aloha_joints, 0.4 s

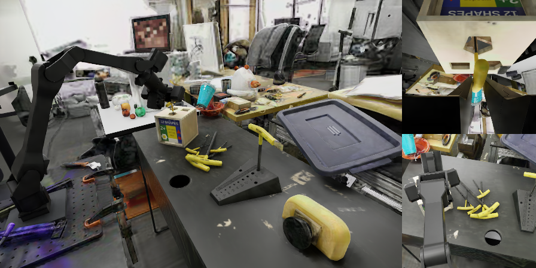R joints 20 118 100 -29 -11 169, 515 220 200, 56 40 -73, -58 82 0, 10. Camera 212 -640 464, 41 81 -43, 87 -48 -8
[0.345, 2.068, 1.752, -0.514, -0.187, 2.947, 0.12]

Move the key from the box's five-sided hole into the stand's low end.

[0.334, 2.020, 2.024, -0.786, -0.188, 2.948, 0.00]
